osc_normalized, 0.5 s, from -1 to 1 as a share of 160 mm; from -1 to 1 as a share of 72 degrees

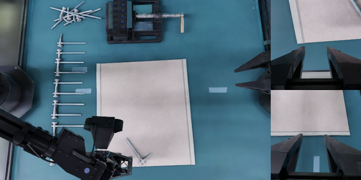R 3 -245 199, 1 82 -57, 100 -1 0, 30. L -211 110 76, 2 3 -100, -6 -100 -3, 29. Camera -159 4 784, 22 3 -97, 0 -100 -3

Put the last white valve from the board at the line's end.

[0.000, 0.000, 0.000, 0.000, 0.000, 0.000, 0.15, 0.017, -0.433, -0.033, -0.001, -0.013, 0.468, 0.15]
